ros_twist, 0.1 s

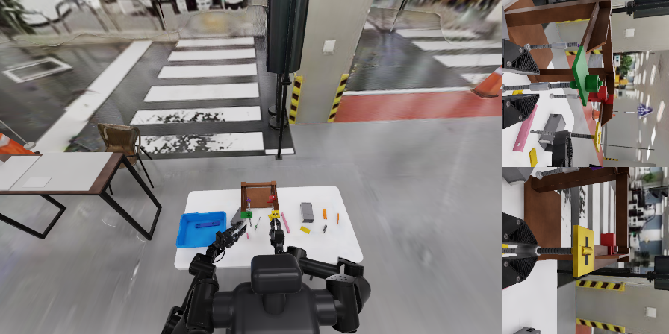R 482 -79 189, 96 -1 -27, -1 -100 1, 13. L 457 116 204, 70 -70 -13, -71 -70 0, 23. Camera -84 47 1376, 65 1 -76, -2 -100 -3

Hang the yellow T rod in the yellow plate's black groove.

right_twist: {linear: {x: -0.007, y: -0.001, z: 0.018}, angular: {x: 0.00, y: 0.00, z: 0.00}}
right_gripper: {position: 0.000}
left_twist: {linear: {x: 0.000, y: 0.000, z: 0.000}, angular: {x: 0.00, y: 0.00, z: 0.00}}
left_gripper: {position: 0.024}
